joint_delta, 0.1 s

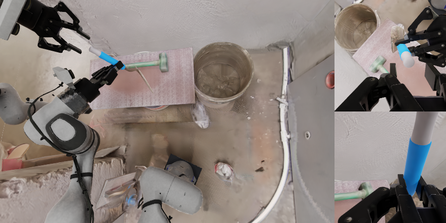R joints 1 -53 51 -139 -32 134 -132, 354 -145 621, 92 -24 -33, -4 -85 52, 21. L joints -29 4 -23 -75 -16 104 -118, 353 -77 730, 3 -52 -86, -90 36 -25, 48. Camera 225 -518 1149, 7 25 -97, 39 -90 -20

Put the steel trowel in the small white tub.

R500500500500500500500479 L494498494465509542493501
